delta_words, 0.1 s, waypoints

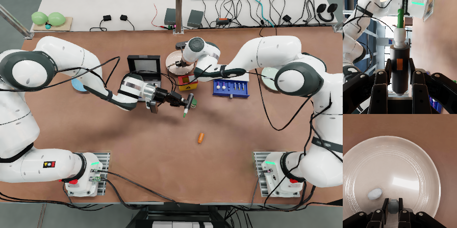R 62 899 659, -11 92 37, 97 2 22, 20. L 58 760 319, 94 0 -33, -1 100 -4, 29. Camera 940, -3 95 32, 100 3 0

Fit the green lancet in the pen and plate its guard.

R left 7 down 12 away 7 tipaway 1 ccw 2 tipright 1 close 20 L right 0 tipaway 0 close 28
